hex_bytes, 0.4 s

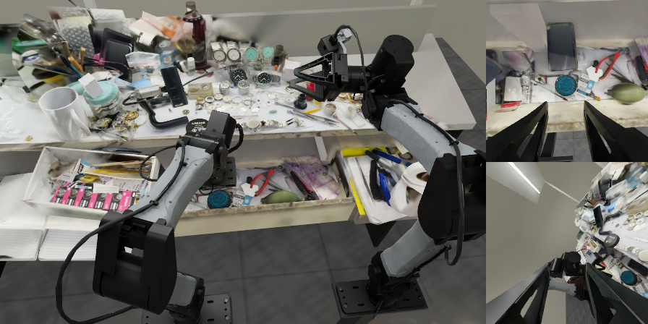R 118 419 577, -100 -3 1, -3 88 48, 54. L -69 671 494, -2 92 40, 100 -1 8, 53. Camera 812, 0 77 64, 100 0 0

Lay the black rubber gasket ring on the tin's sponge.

8008008008008008007208028007FC80080080077A
